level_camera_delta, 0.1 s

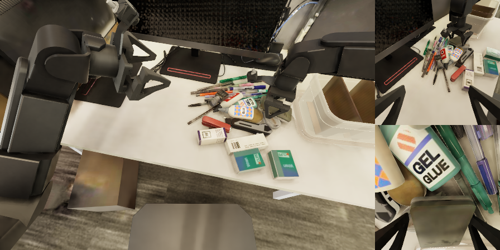R 273 439 323, -2 99 -14, 43 13 89, 81. L -65 256 290, 79 50 36, 41 1 -91, 89. Base. Camera 461, 0 87 50, 100 0 0

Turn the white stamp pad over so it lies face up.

R502500502500500500502 L500500500500500500501 B500500500
